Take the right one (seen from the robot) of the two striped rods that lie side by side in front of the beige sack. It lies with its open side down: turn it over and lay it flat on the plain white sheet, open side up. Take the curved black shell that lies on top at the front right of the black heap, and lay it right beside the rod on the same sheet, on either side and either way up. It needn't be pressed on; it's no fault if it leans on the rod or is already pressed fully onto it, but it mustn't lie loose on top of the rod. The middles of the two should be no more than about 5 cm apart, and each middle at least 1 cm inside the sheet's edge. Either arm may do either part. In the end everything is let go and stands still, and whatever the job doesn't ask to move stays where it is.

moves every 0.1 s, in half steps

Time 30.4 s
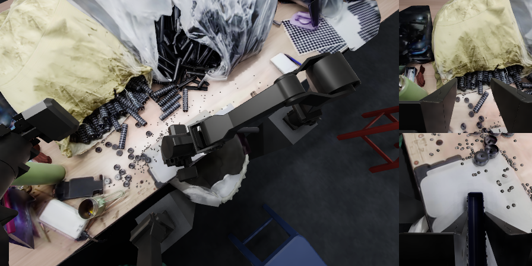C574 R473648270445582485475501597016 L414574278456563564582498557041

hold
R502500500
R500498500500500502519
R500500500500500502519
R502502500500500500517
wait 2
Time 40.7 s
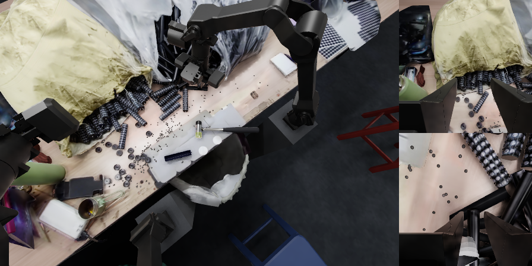C574 R498644343496599484417506556026 L414574278456563564582498557041

R500506500
R500508500
R500508502
R500510502498498500500
R500506502
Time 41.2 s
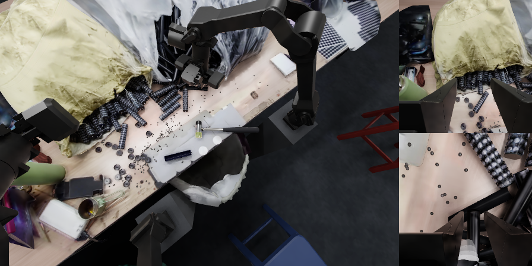C574 R498646343496598483417506555026 L414574278456563564582498557041

R500506500
R500506500
R500510500
R500508500
R500510500
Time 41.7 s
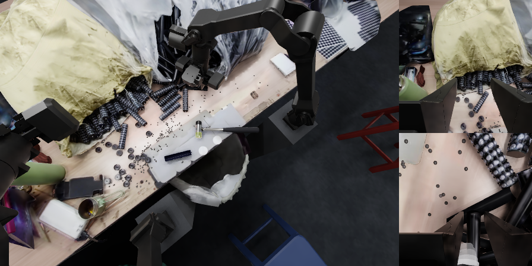C574 R498648343496598483416506555026 L414574278456563564582498557041

R500508502
R500508500
R500504500500500500484
R500502500502500500484
R500502500500500500494
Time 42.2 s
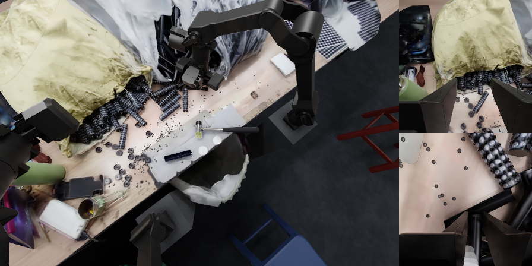C574 R498649343496598483416506555015 L414574278456563564582498557041

R500502502500500500495
R500500502500500500495
R500500500500500500495
R500500500500500500505
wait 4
R498486496
R495474490
R486462479
R482454471
